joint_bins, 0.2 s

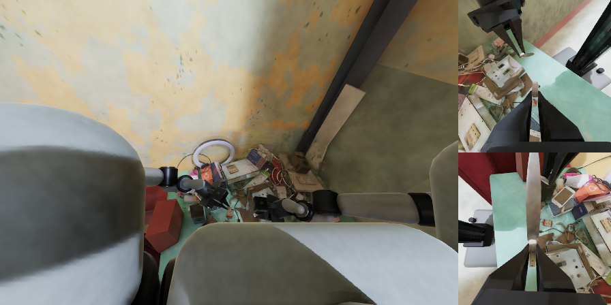R joints -35 70 -87 -128 7 16 -16, 262 -56 204, 6 61 -79, 100 -2 6, 11. L joints -50 58 -88 -99 3 -29 -39, 289 70 227, -30 -69 -66, -84 52 -17, 10. Torso joints 440. Base. Camera 66 61 762, 70 -1 -72, 0 -100 1

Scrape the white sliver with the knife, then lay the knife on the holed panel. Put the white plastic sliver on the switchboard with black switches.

137 130 136 137 138 105 130 0 132 143 121 115 144 131 138 0 128 128 128 128
